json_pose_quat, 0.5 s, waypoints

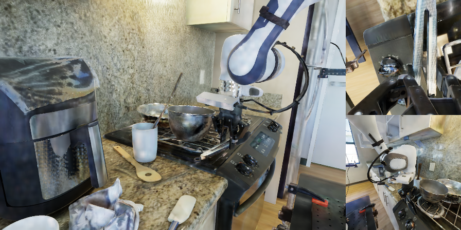R 415 -113 80, 1 0 -100, 94 -33 1, 34. Camera 209 551 355, 52 -81 -25, -84 -55 2
{"arm": {"position": [0.415, -0.113, 0.080], "rotation": [0.003, 0.817, 0.577, 0.003], "gripper": 0.034}}

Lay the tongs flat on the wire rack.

{"arm": {"position": [0.393, -0.291, 0.110], "rotation": [-0.012, 0.749, 0.663, 0.010], "gripper": 0.000}}
